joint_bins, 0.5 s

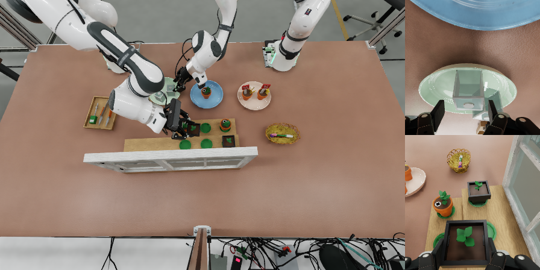R joints -3 31 43 -112 46 158 -95, 532 -37 190, 5 72 -69, 100 -7 0, 61. L joints 53 -55 -121 -113 -118 138 -84, 213 -153 78, 1 -65 -76, 100 2 0, 64. Camera 823 26 935, -33 -2 -94, 0 100 -2

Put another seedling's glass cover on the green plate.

152 147 115 150 122 140 144 132 128 129 128 128 128 128 129 184
